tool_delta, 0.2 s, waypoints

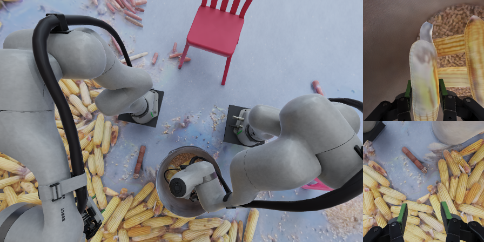R -317 685 -179, 14 97 22, 60 9 -79, 58. L 80 960 -79, 28 96 9, -86 29 -43, 44. Camera 1145, 0 98 20, 100 0 0

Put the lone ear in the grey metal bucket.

R500500500500500500501 L491524535497496500460
